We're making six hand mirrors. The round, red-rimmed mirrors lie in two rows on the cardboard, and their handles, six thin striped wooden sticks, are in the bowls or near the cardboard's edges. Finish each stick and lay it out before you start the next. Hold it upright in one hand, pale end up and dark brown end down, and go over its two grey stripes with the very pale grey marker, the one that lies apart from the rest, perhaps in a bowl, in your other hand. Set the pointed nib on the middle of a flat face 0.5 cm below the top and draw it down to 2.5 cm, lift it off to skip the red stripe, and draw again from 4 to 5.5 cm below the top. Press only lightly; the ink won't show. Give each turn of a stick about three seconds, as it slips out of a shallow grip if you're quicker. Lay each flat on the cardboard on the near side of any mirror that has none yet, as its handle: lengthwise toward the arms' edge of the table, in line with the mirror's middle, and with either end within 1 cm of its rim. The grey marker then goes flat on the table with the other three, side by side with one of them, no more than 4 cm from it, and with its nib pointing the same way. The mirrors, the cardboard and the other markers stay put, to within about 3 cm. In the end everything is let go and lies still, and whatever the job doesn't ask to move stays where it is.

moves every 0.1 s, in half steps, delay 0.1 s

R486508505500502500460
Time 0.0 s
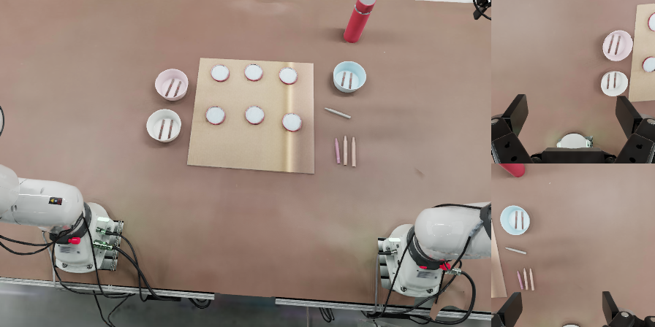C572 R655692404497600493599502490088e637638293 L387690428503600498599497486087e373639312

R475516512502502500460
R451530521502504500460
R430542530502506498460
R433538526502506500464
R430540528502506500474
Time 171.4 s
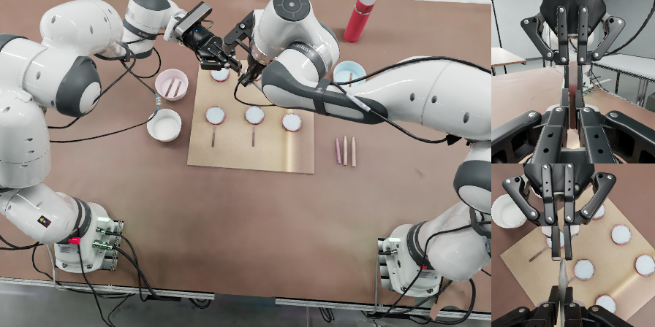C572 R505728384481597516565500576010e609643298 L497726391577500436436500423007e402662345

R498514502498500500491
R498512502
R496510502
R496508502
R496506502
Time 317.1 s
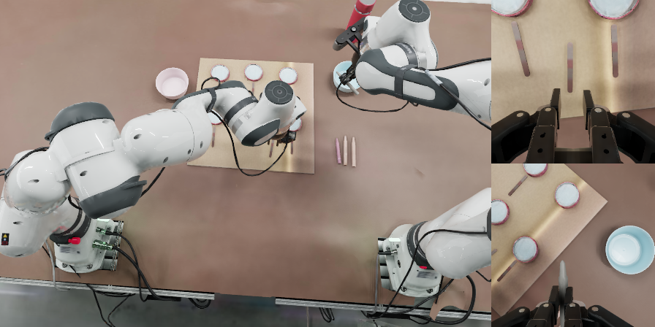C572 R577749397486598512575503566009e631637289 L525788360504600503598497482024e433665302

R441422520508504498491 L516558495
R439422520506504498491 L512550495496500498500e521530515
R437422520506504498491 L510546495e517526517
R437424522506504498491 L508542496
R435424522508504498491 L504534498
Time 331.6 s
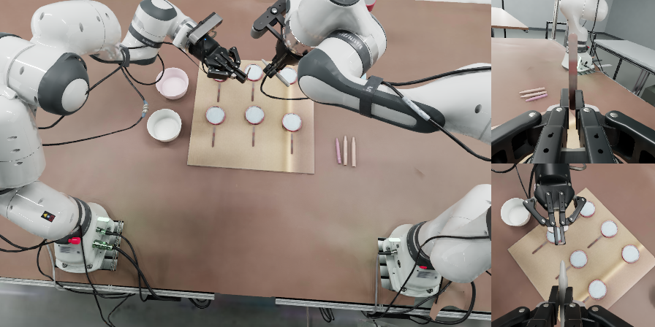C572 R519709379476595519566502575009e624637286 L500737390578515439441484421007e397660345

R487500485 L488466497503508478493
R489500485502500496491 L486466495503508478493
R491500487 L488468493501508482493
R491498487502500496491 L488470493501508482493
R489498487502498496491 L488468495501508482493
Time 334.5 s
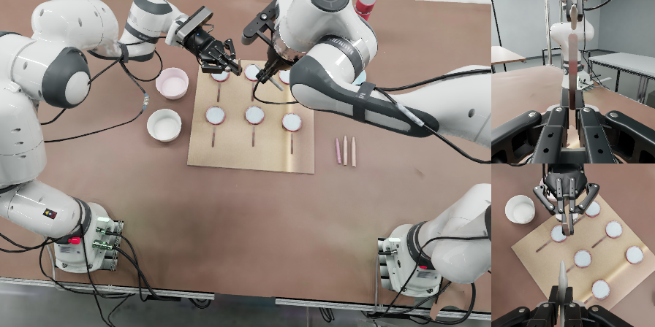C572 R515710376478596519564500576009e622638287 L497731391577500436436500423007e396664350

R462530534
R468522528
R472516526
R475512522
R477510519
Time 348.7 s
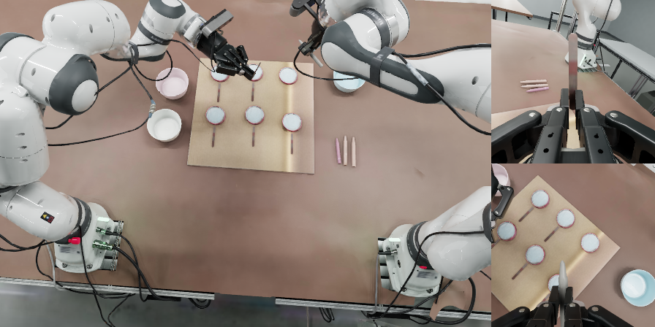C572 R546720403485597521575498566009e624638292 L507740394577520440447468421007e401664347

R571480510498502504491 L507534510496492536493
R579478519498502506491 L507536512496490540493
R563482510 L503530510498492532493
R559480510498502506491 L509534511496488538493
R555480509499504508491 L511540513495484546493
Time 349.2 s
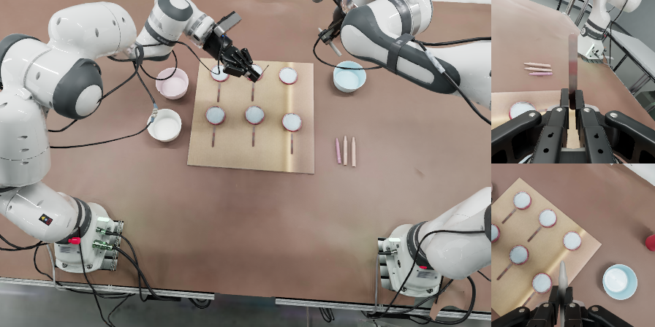C572 R559717410486596522578497562009e627638291 L510745395576531443458456421007e404664345

R549480507499506508491 L517548517493480555493
R544482505500508508491 L521548517494478557493
R528486496499504508491 L523548517494476557493
R513488487499500508491 L521550519494474557493
R503492482498498506491 L519552523493470555493
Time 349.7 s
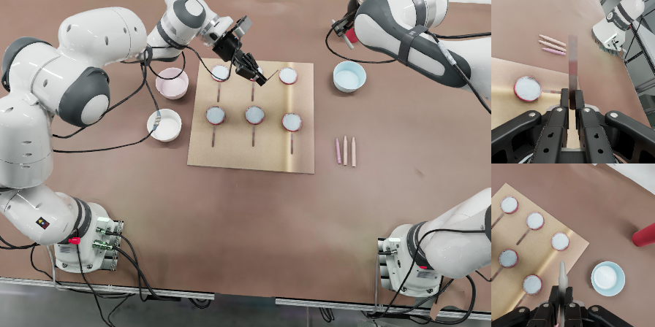C572 R567715415486596524582497558009e629638291 L516753396571549449483441421007e408664342

R501492480498498506491 L520554527495468552493
R501494480498498506491 L522554529497466552493
R501494480498498506491 L522554529497466550493
R501494482498498506491 L524552529497464550493
R501498482 L524552531499464548493
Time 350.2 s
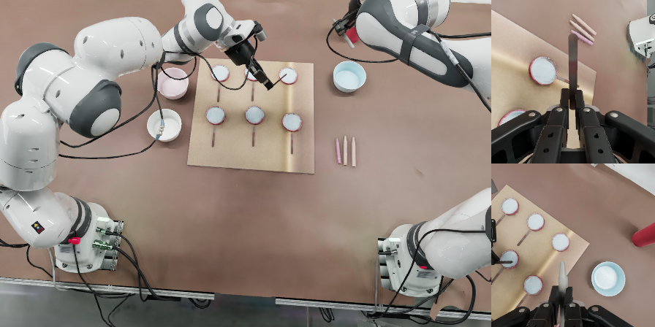C572 R567714414485596524582498557009e629637291 L522761397562566458517436425007e415665338

R503502486 L522552533501462548493
R501504492 L524552535503460546493
R500504498 L524550535503458544493
R498502502 L524548535505458544493
R496502504 L524548537507456542493
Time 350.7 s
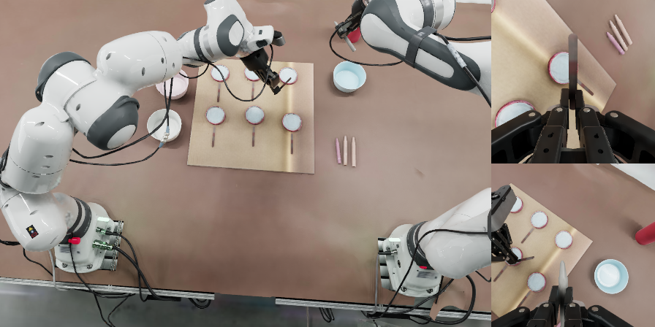C572 R568714412483596523581500558009e631637289 L528771399550581469551443436007e423670335

R494500504 L526546538509456542493
R494500504 L527546540510454539493
R496500506 L527546540510454537493
R498500506 L527546542514452535493
R498500506 L527546542514452535493
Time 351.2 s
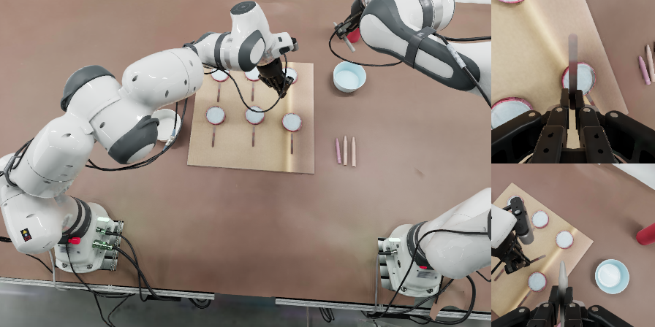C572 R568714411483596523581500559009e631637289 L534779400536591480579459454007e432678331

R498500506 L525546543516452535493e544574491
R498500504 L525546543518452533493
R498502504 L521546541518452531493
L515546541520452529493
L510548537518460527493
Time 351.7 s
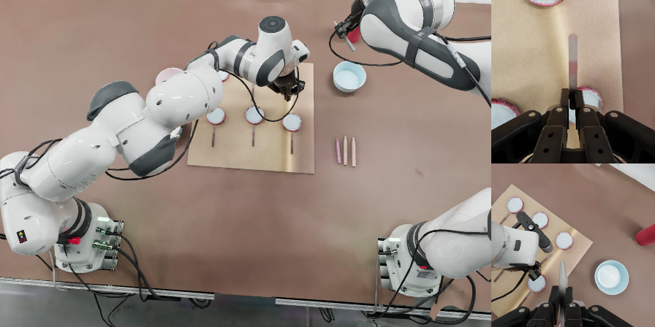C572 R568714412483596524581500558009e631637289 L539789403521598494595478479007e440691329

L506546536517468523493
L502544534513480515493
L498538536511488509493
L492530535508492507493
L490518533508494505493
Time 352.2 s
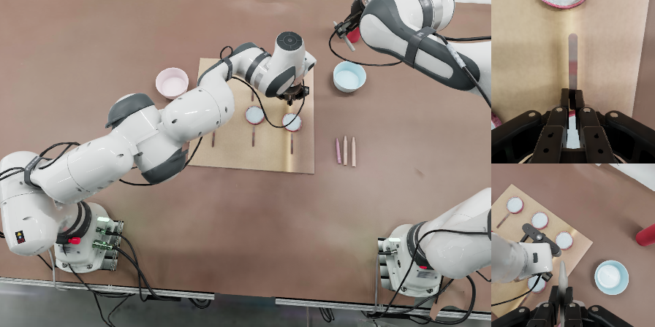C572 R567714412483596524581500558009e631637289 L542800404512599502599488493007e444704329

L490510531506496506493
L490506529506496504493
L492504529506496504493
L490506527506496504493
L492508527506496504493
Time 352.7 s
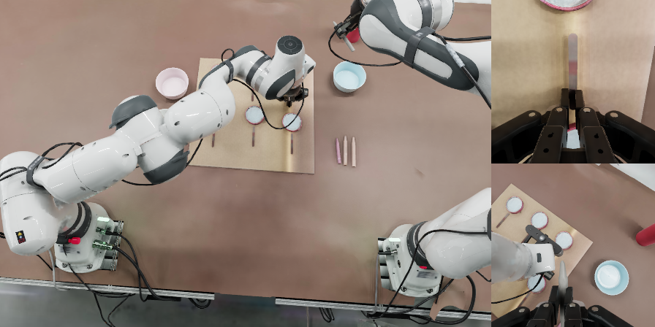C572 R567714412483596524581500558009e630637289 L542804405512599502599489494007e444708330

L492504525506496504493
L492498525506496504493
L492494525506496502493
L492494525506496504493
L490494525506496504493
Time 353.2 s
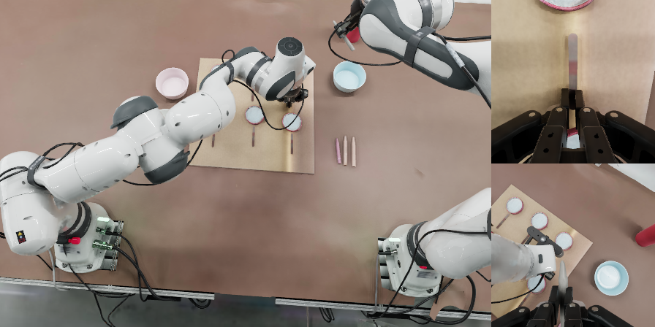C572 R567714412483596524581500558009e630637289 L542806406511599502599489493007e444710330

L490494525506496504493
L491494523504496502493
L493494514
L497496508
hold
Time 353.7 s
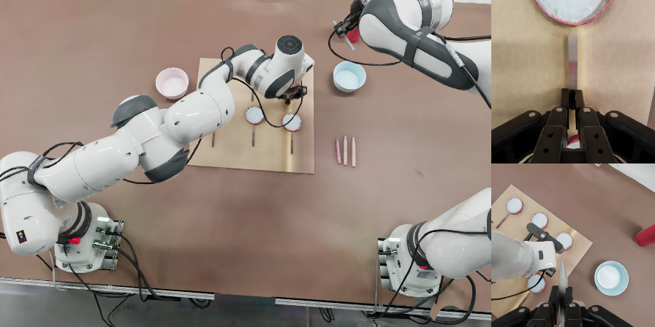C572 R567714412483596524581500558009e630637289 L541805409511599505599490495007e444710331

hold
hold
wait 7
R503512488496506500491 L500500498500500502517
R505524478494514498491 L500500498500500502517
R508546461492518499491 L500490498500500500517
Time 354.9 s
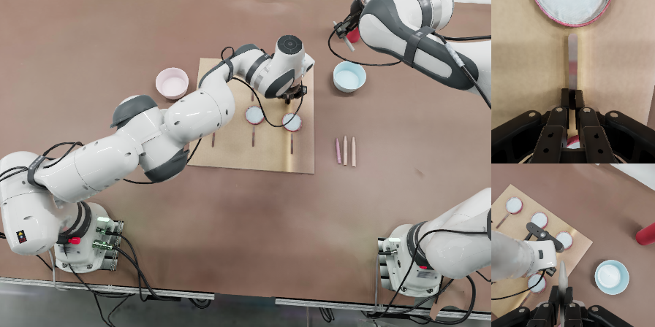C572 R567715412483596523582501557009e630637289 L541805409510599505599490495012e444710331

R511564445492518499491 L500482500500500500507
R511560447494514496491 L498480500
R514562443498512498491 L498462502
R516560439500512498491 L496446500
R520562431502512498491 L496432498
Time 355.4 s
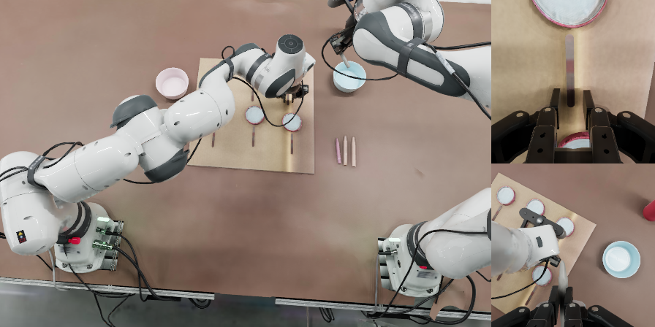C572 R568726405486598517588504547009e630637289 L541803409511599505599490495024e444709331

R523564424502512498491 L486414497
R523566420502512498491 L478404493
R525564420502512498491 L469398492
R525566422502514498491 L445408485
R525566422502514498491 L423420481496500504500
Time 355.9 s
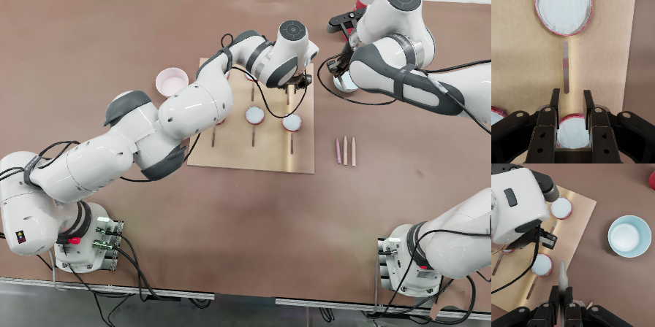C572 R569739394489598514593505538009e632637286 L541788410511599507599489495024e443701330

R525564424502512498491 L406434476494502506500
R525564426502512498491 L394450471494504504500
R525562426504512498491 L388464469494504502500
R526564428504512498491 L384474469496504502500
R523542444506508498491 L412484469
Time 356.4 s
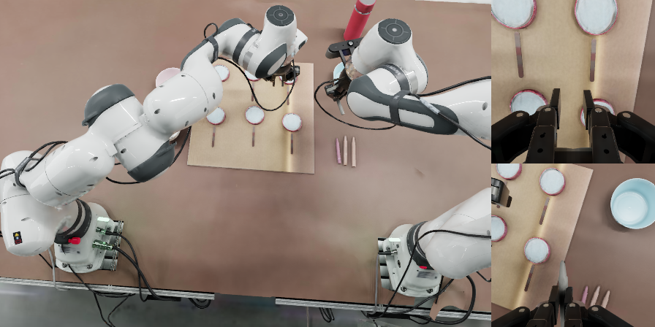C572 R571754382492599511596505528009e633636283 L527777410508600506600493497024e439684324

R525542446504508498491 L412484469496506500500e454410469
R525546448504510498491 L412482469498506498500e448412471
R526556442504512498491 L402480472498506498500
R523542454506508498491 L424482471498506496500
R523550458504506498491 L420480467498506498500
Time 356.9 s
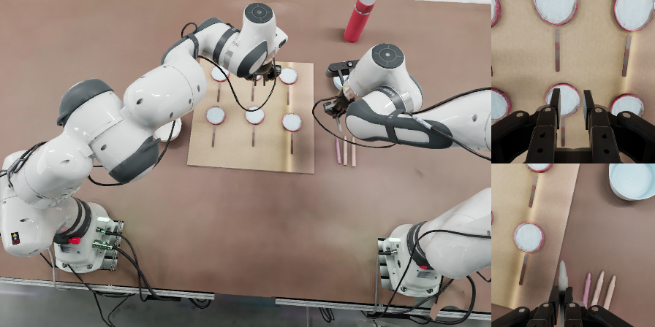C572 R573764373494599509598504520009e633636283 L512775409505600505600495498024e433672319

R522558461504508498491 L414478469498506498500
R521572459504510496491 L404478470498506498500
R518560469504508496491 L426480473498506498500
R516568473502508496491 L422478471498506496500
R515574479502508496491 L418478471500506496500
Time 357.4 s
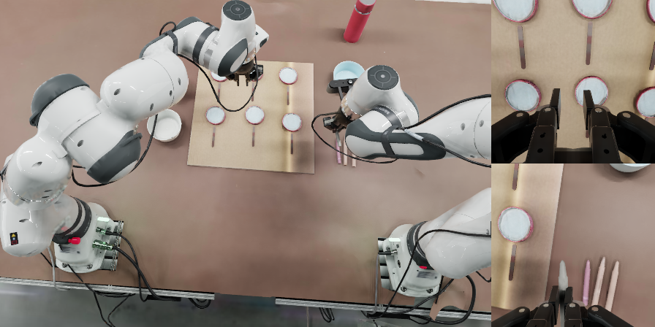C572 R574775366496600508599503513009e630637285 L498772407504600503600497498024e426662317

R515586479502510496491 L406476472500506498500
R513568483502508498491 L428480472500506496500
R511572485502508496491 L426478471498506496500
R509574489502508498491 L422478471500508496500
R509580489500510498491 L410478472500508496500
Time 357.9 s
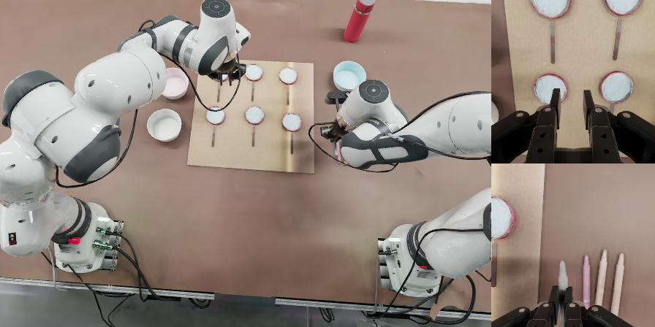C572 R575787363499600506600501505009e624638292 L484769406502600503600498498024e419655314

R509562491500506498491 L432482472500508494500
R508554494 L430480468498506494500
R504544498 L426478469498506494500
R500540500 L416476469500506496500
R500530500 L438480470500506494500
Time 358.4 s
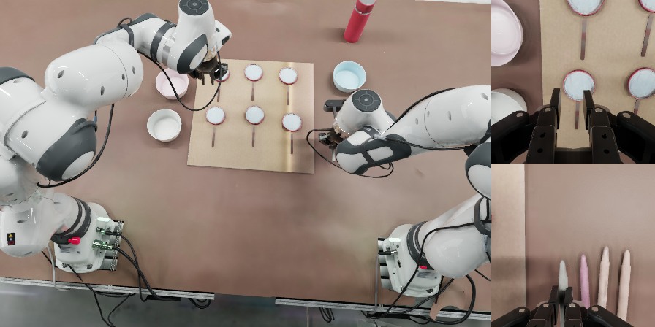C572 R577798361501600505600499501009e616642300 L469767405500600503600500498024e410649313

R500526498 L436478468498506492500e407458494
R498522498 L432478466498506494500
R498520498 L420476469498506494500
R498516498 L442478474500504492500
R500512498 L444478473499502490500
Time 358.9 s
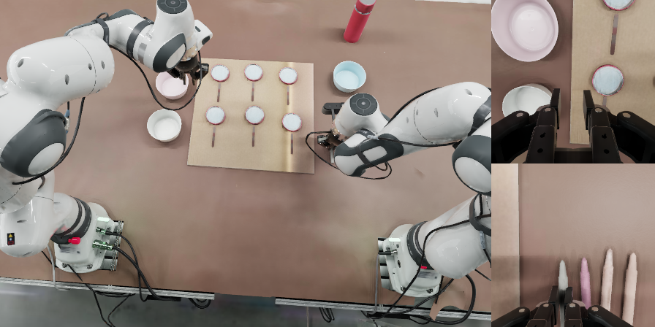C572 R577803362501600505600499501009e613644304 L454764403497600502600503496024e398643312

R500510498 L450480473499502490500
R500508496 L452482475500502492500
R500508496 L456484477500502492500
R500508496 L467484478500502492500
R498506496 L475486478500502492500
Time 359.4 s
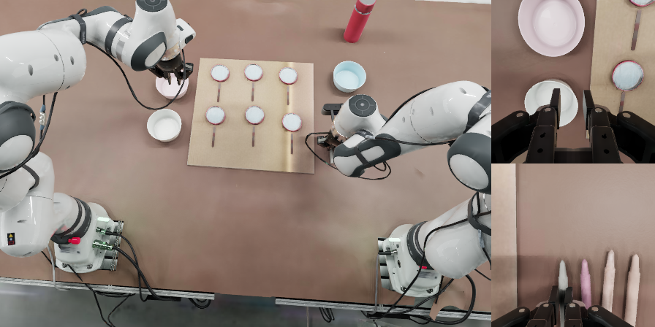C572 R577805362501600505600499501009e612644305 L444762402496600501600504497024e388640312

R498504496 L481488479500502492500
R498502496 L483488481500502492500
R500500496 L485488481500502492500
R500500496 L485488483498502492500
R502502494 L485488481498502492500
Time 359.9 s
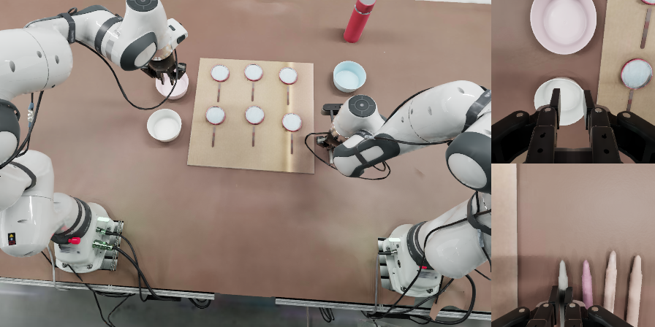C572 R576805362501600506600499501009e612645306 L439761401496600501600504497024e382639311

R504502494 L489488483498504494500
R506500494 L495488480498504494500
R504500494 L499490480498504494500
R504498496 L501490482498504494500
L501490482498504494500
